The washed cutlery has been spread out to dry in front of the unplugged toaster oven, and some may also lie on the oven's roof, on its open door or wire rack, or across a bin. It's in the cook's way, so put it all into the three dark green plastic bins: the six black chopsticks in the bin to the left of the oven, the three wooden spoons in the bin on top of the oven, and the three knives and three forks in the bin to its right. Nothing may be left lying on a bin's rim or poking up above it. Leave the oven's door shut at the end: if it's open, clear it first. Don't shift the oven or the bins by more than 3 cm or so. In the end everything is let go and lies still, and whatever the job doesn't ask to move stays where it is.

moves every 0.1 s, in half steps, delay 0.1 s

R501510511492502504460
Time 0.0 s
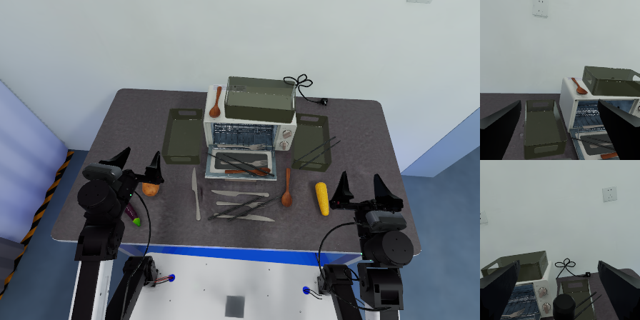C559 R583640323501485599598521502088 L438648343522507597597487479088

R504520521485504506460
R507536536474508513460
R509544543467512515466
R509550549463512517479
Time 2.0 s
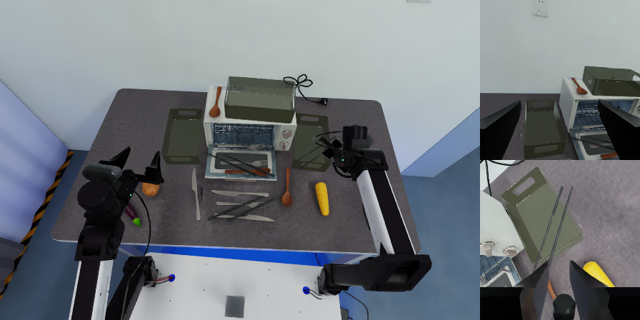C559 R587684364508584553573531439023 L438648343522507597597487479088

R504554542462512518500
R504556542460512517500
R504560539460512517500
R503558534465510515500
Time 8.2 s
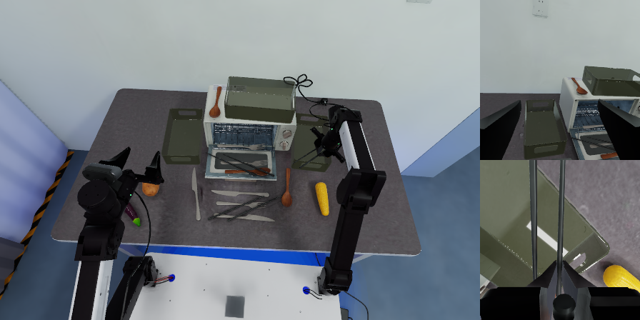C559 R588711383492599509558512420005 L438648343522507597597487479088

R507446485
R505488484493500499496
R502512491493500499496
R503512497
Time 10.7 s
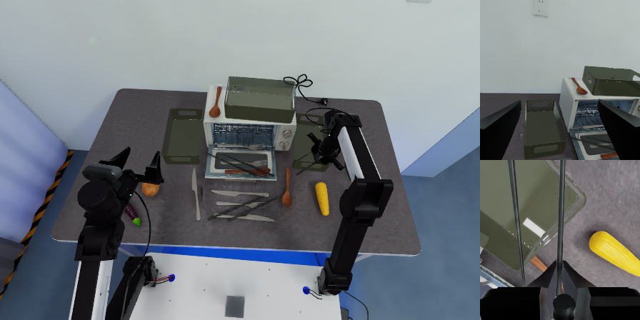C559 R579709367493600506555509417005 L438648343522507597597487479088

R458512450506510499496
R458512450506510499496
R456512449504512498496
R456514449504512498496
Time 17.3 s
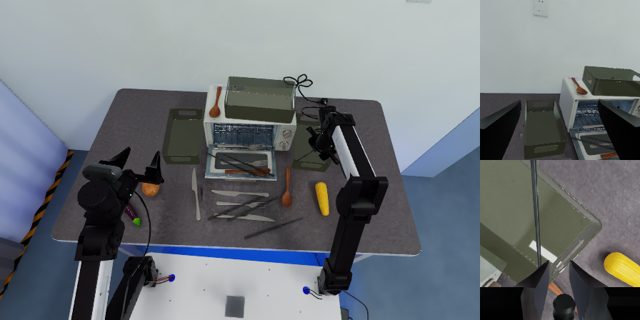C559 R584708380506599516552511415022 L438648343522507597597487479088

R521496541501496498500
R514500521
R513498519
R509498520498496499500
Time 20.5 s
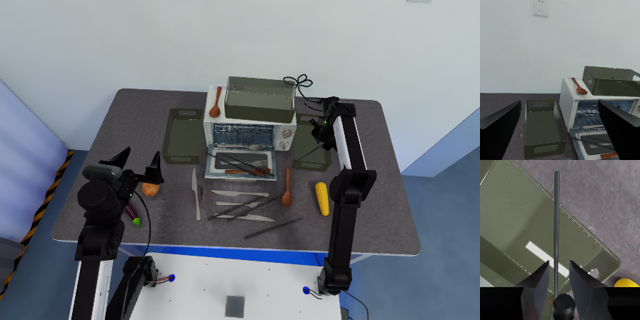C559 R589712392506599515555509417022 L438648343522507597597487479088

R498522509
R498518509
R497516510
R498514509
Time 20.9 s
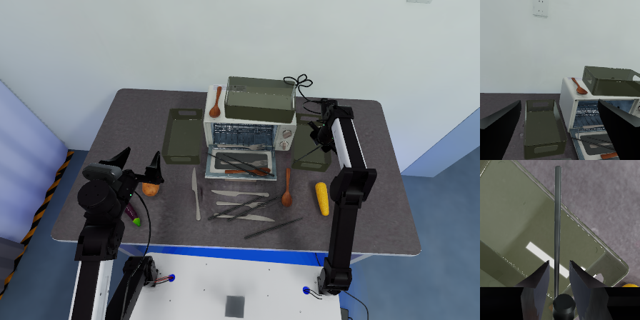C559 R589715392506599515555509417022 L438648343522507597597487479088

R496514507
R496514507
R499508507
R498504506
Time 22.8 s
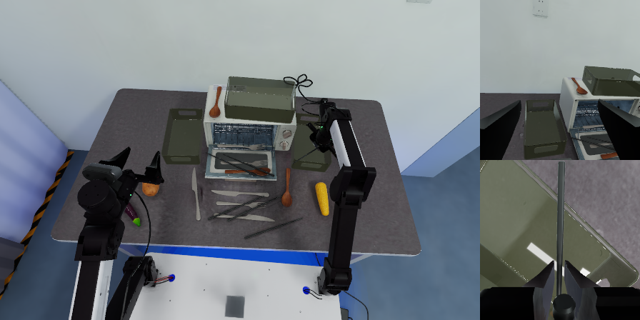C559 R589718393506598517555510417008 L438648343522507597597487479088

hold
R500506497
R498506499
R501490496
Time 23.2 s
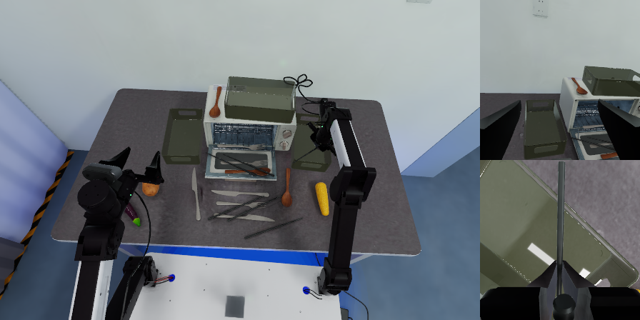C559 R589718393506598517555510417005 L438648343522507597597487479088

R502472494
R504440488
R508416481501500498496
R507444482
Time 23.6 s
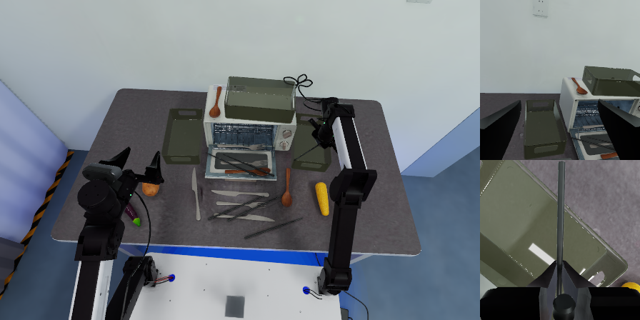C559 R589709393507598518555512417005 L438648343522507597597487479088

R504484485
R502504494
R501504498
hold
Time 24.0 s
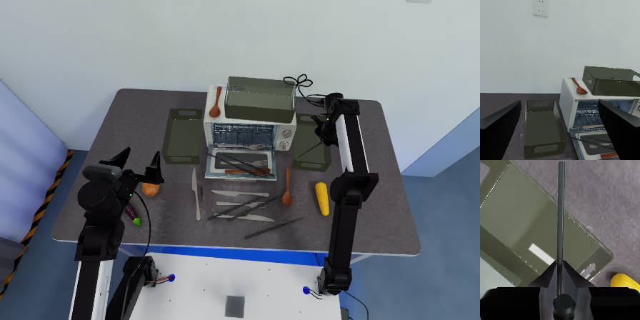C559 R590705391507598518555511417005 L438648343522507597597487479088

hold
R501506498
R501506498
R503504500
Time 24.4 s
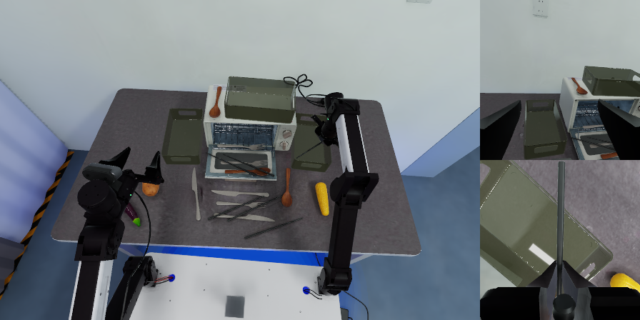C559 R590704391507598518555511417005 L438648343522507597597487479088

hold
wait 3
R496508486
R487512471500502500496
R477510455503504500496
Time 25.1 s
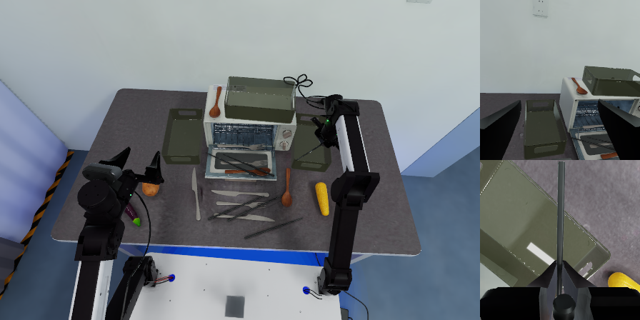C559 R589706388507599516555509417005 L438648343522507597597487479088

R472506446506506499496
R471506440506508499496
R473508442506510499496
R472508439506510499496
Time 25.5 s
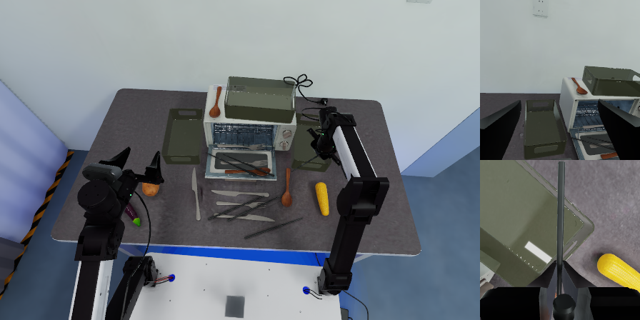C559 R584709375508598516552509415005 L438648343522507597597487479088

R471510438504510498496
R471508438504510498496
R471510438504510498496
R472510436506510499496
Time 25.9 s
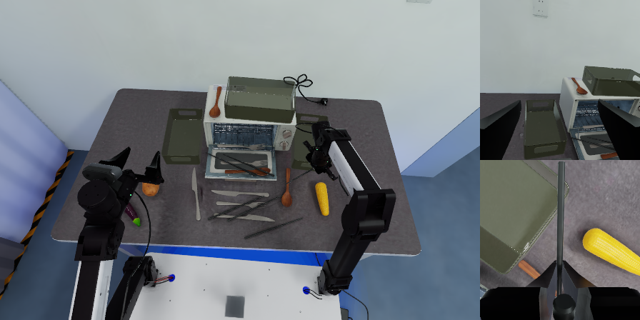C559 R578711362510598516549509413005 L438648343522507597597487479088

R475510436506510499496
R475510436503510500496
R473510434503510500496
R472512433503510500496
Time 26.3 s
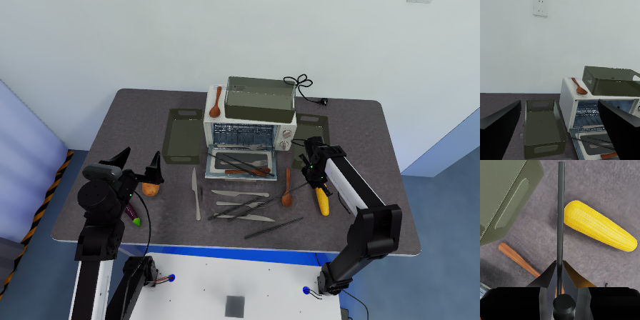C559 R574714350511598516545509411005 L438648343522507597597487479088

R473512434503510500496
R473514434504510498496
R475516433504510498496
R475518433503512500496
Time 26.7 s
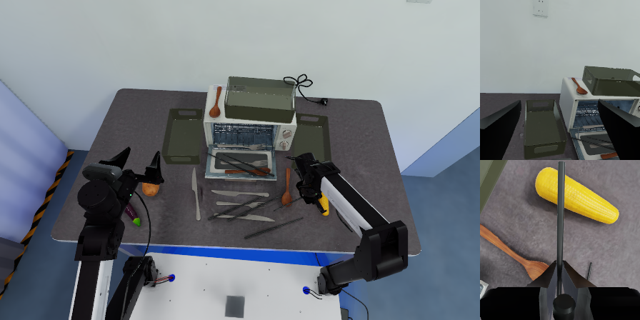C559 R568717337513598516542510410005 L438648343522507597597487479088

R476518434503512500496
R478522435502512501496
R478526435502512501496
R488516461502508501496
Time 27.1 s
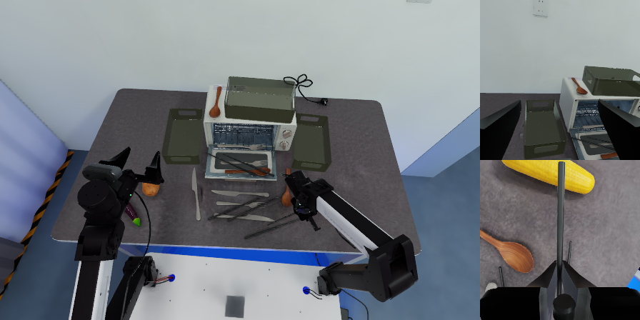C559 R563722322514598516537510407005 L438648343522507597597487479088

R491518467502508501496
R492524465502506501496
R490526461500506503496
R495514478
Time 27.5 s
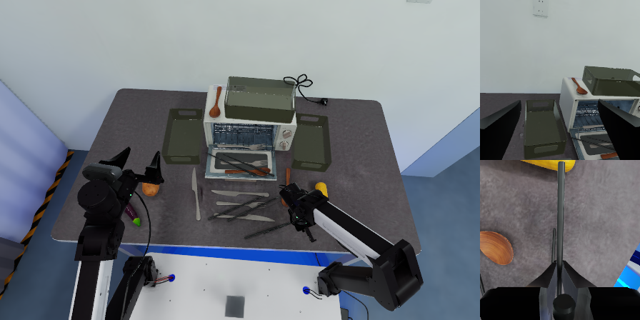C559 R561725317514598515534510407005 L438648343522507597597487479088

R496514486
R497518487
R497520487
R499516489500502503496
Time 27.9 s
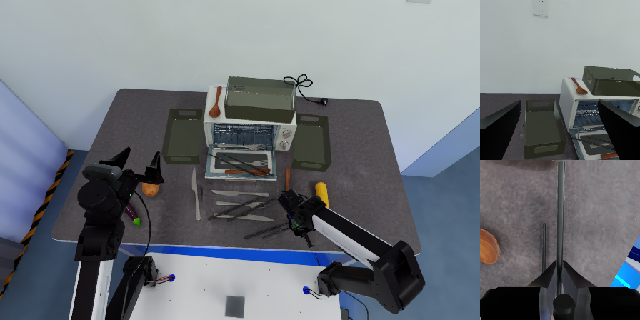C559 R560729314513598516533511406005 L438648343522507597597487479088

R498514490
R496514489
R496514489497502503496
R497514487
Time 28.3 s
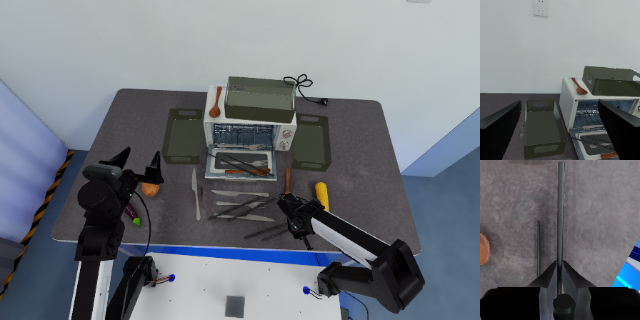C559 R560732313513598516533511406005 L438648343522507597597487479088

R498508490
R498502493
R498500496
R498500496
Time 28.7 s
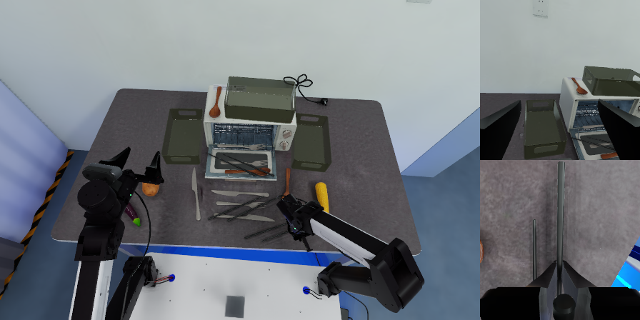C559 R560733312512598516532511406005 L438648343522507597597487479088

R499500494
R499500494
R498500496
R499500494
R499500494
R499500494
R499500494
R499500494
R498500496
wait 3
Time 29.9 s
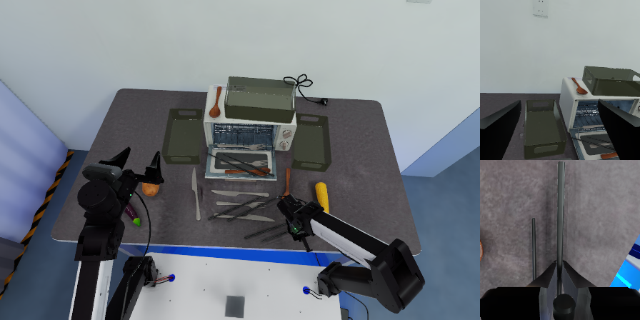C559 R559733312511598515532511406005 L438648343522507597597487479088

R501500498500500500520 L511512499496504505460
R501500498500500500520 L521524496491508508460
R509488505501496498515 L535542495486514514460
R514476511501492498500 L542556496480518518468
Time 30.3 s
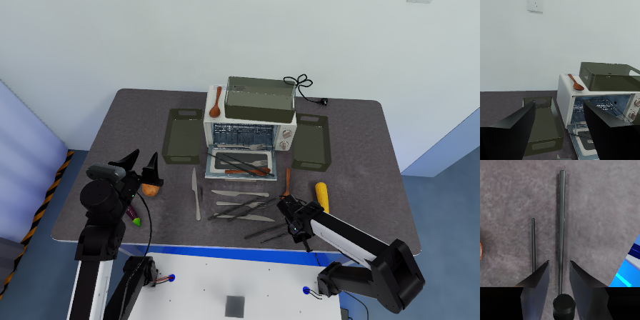C559 R560732312511598516532511406023 L442651343527512596596490474042

R528462526504482495500 L546562494478520521480
R538456536505474491500 L548564492478520524492
R547454541506468489500 L548562492478520524500
R550456543504466488500 L546562494479520522500
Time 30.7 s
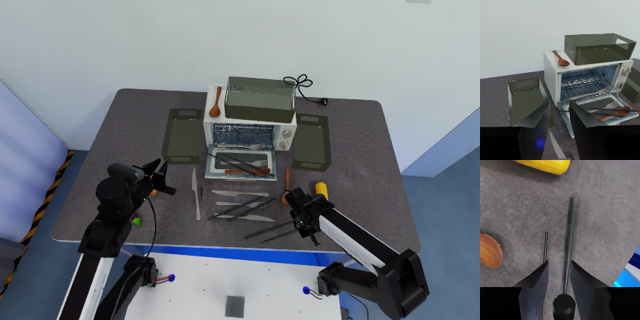C559 R565726317511598519540513409024 L450661341536526589593497463022

R550458543504466488500 L546560491479520522500
R549458545506466489500 L546558491479520522500
R549458545506466489500 L546560491479520522500
R546458548506466489500 L546556491481520520500
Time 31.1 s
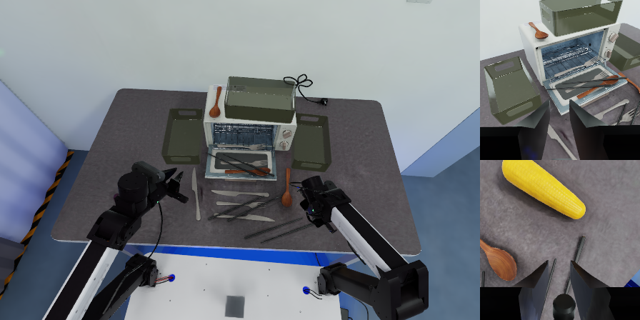C559 R576717325514596524558512420024 L460675340544547577586503449022

R546460548508464491500 L548554492481522520500
R546462548508464491500 L546552491481522520500
R545460549508464491500 L546554491481520520500
R544458554508464491500 L546554491482520519500
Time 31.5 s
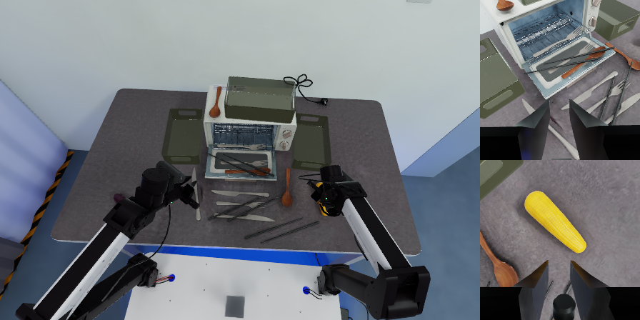C559 R585711334514595529573510432024 L469685338546562563577506437022

R544458554509464492500 L546554494482520519500
R545460552509466492500 L546552494482522519500
R545460552509466492500 L548554492481522520500
R545458552509464492500 L547554490481522520500
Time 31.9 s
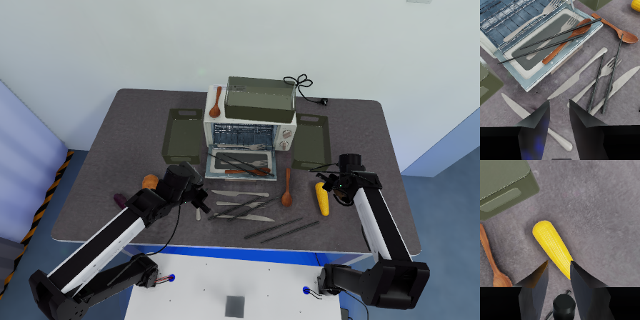C559 R594704342512593534585509447024 L478696337544575548568507427022

R545458552510464490500 L547554490482522519500
R544458551510464490500 L546554491482522519500
R544460551508466491500 L546556491480522518500
R544460551508466491500 L546558488480522518500
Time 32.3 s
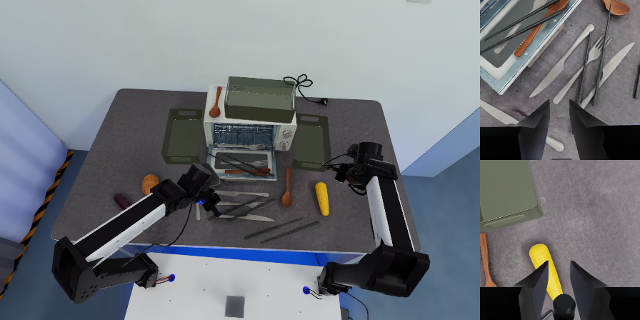C559 R603698350510591540593506463024 L485706336540585535558506419022

R542464547508468494500 L541554487482520516500
R534468541508472494500 L534546489484516513500
R526472534507476495500 L528538492487514510500
R512482523505484497500 L518522494491508505500
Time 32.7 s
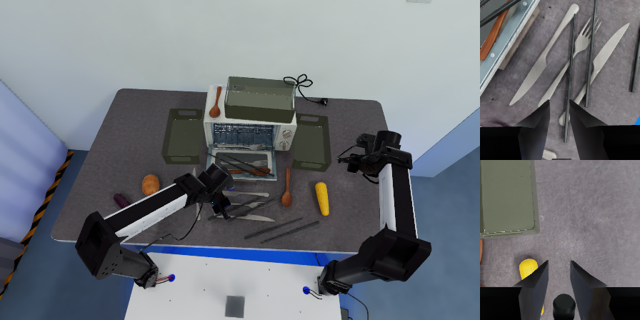C559 R611691359506590544598503480024 L492716334533592521548502412022

R512486520505486497500 L512520494493508505500
R512484520504486498500 L512520494495506503500
R514482521507488498500 L512524494495506503500
R512486517506490499500 L511518496494506501500
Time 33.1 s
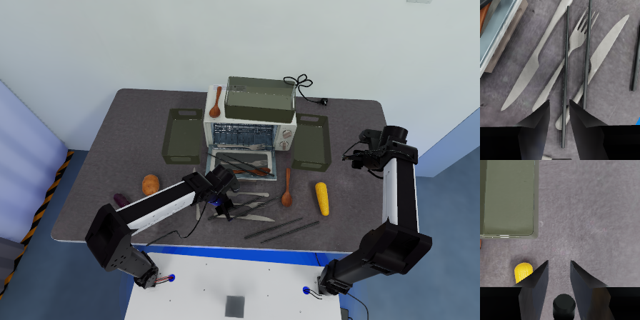C559 R613689361505589545599501486024 L494719334531593517545501411022

R509488518506490499500 L511516496494506501500
R509488518504490498500 L513514497496504502500
R509488518504490498500 L511516499496504502500
R509488518506490499500 L510514498
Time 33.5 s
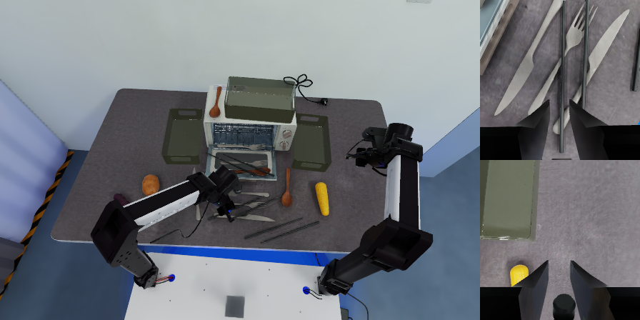C559 R616688363504589545600500491024 L495722333530594514543500410022

R504490514506494499500 L507510498
R500492510504496501500 L507504498
R498494509 L504504495
R498494509 L503504497
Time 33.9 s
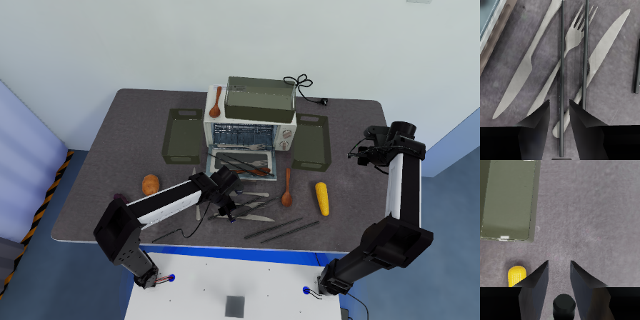C559 R616687364504589546600500492024 L496723334530594514543500410022

R498496509 L503504497
R500496510 L503504497
R501496508 L503504497
R501496508 L503504497
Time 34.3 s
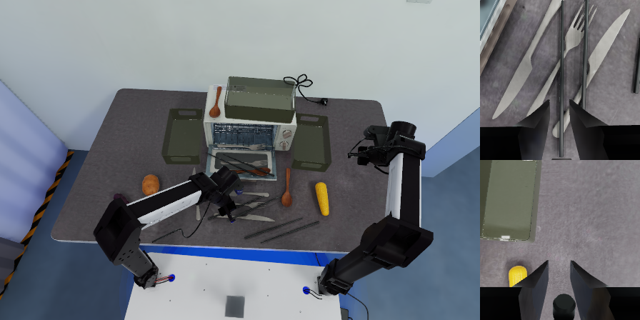C559 R616687364503589546600501493024 L496723334530594514543500410022

R501496508 L503504497
R502494507
R501496506
hold
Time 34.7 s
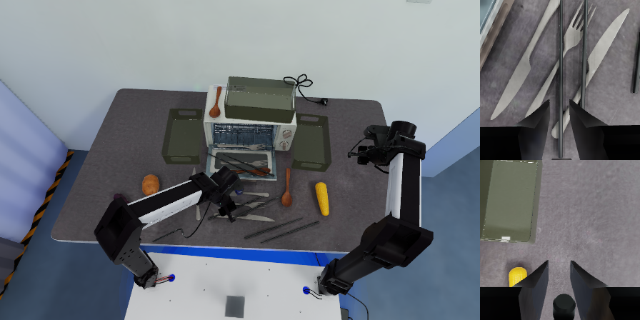C559 R616687364503588547600501493024 L496723333530594513543499410022

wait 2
L507520501
L514536501
L513538503
L509528505
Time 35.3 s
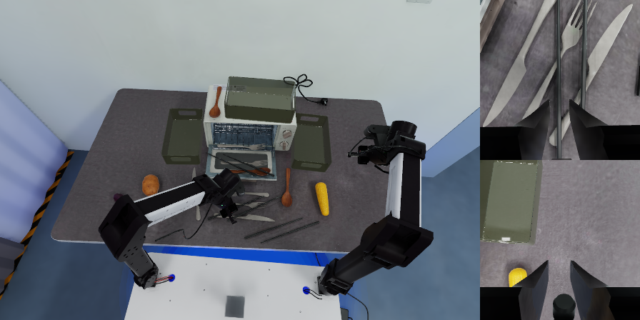C559 R616687365503588547600501493024 L498729333530595512541498409022

L505524504
L502522501
L500520503
L500516503
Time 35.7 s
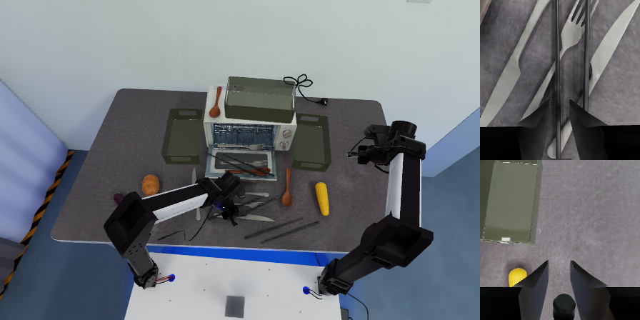C559 R616687365503588547600501494024 L498733333530594512541499409022

L499516502
L499516502
L499516502
L500508503
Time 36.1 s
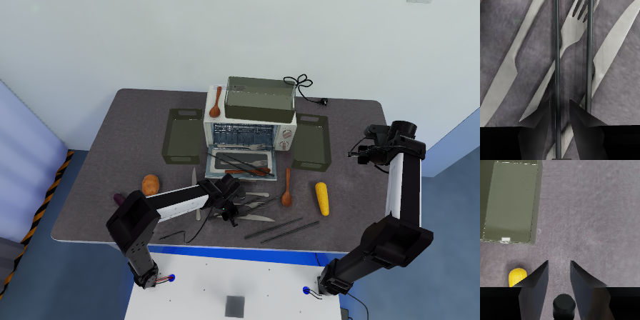C559 R616687365503588547600501494024 L498736333530594512541499409022

L499502502
L499500502
hold
L499500502499500502478
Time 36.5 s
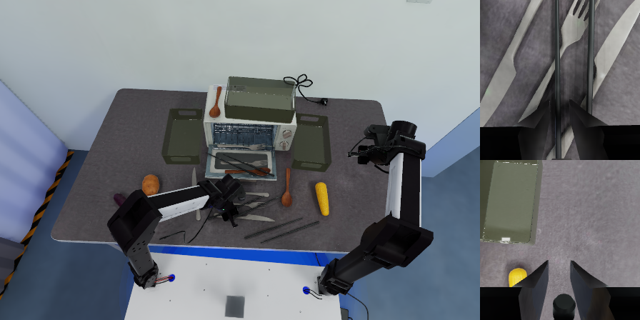C559 R616687365503588547600501494024 L498736333530594512541499409022

L499500502499500502478
L499500502499498502491
L497500500500498500495
L497500500500498500495
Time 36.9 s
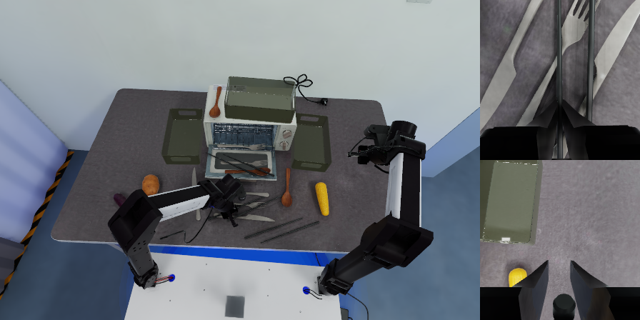C559 R616687365503588547600501494024 L498736333530595512541498409005

L497500500500498500495
L496484502
L496468502
L497432503
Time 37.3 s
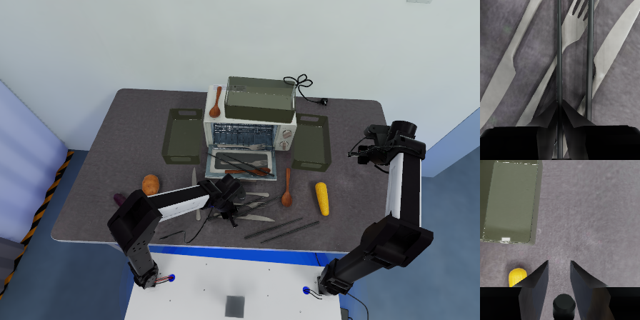C559 R616687365503588547600501494024 L498735333530595512541498409005

L499406502
L497434500
L493478496
L491502495
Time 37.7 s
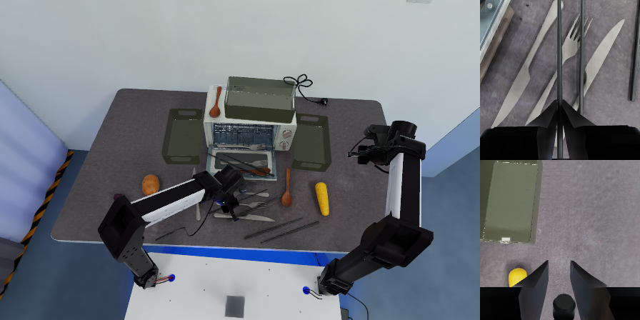C559 R616687365503588547600501494024 L499722334532594513541499409005

L496502499
hold
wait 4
L486492507500496503495
L477482515500492503495
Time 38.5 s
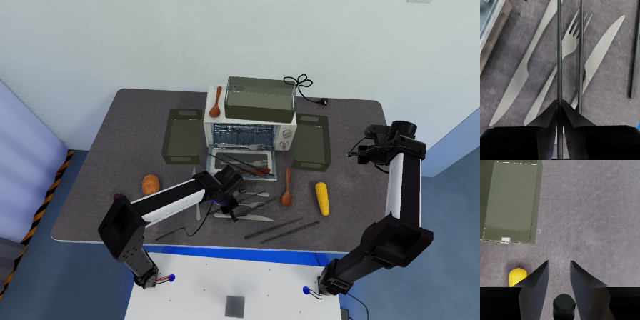C559 R616687365503588547600501494024 L498723333530595512542498409005

L459474526502486501495
L445468533503480500495
L435472535503476500495
L435478532502476501495
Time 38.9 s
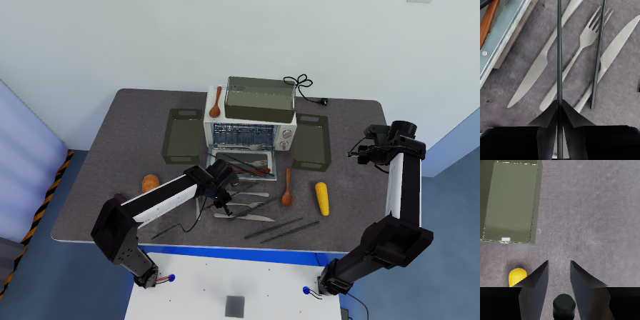C559 R616687365503588547600501494024 L490719338528595515551499414005

L433482531502476501495
L433484531502476501495
L433484531502476501495
L435484532502476501495
